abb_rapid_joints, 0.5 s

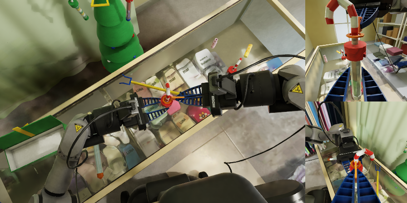R joints -15 -88 0 -127 42 -44 36, 328 -90 304, 23 90 -38, 97 -24 0, 4. L joints -27 38 -20 -107 -66 -55 -22, 340 -47 215, 2 -100 -7, -100 -2 0, 23. Camera 186 31 910, 25 -6 -97, -25 -97 0
T_ROB_R: MoveAbsJ [-15.2,-88.0,0.1,-127.2,41.8,-43.8,36.1], vmax, fine, tool0;
T_ROB_R: g_MoveTo 3.7;
T_ROB_L: MoveAbsJ [-26.8,37.9,-20.4,-106.7,-65.6,-54.9,-22.3], vmax, fine, tool0;
T_ROB_L: g_MoveTo 22.9;

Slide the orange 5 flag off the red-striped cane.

T_ROB_R: MoveAbsJ [-14.0,-88.9,-1.9,-127.9,41.3,-43.3,36.9], vmax, fine, tool0;
T_ROB_R: g_MoveTo 0.0;
T_ROB_L: MoveAbsJ [-26.4,38.0,-20.5,-107.4,-66.0,-54.2,-22.7], vmax, fine, tool0;
T_ROB_L: g_MoveTo 0.0;
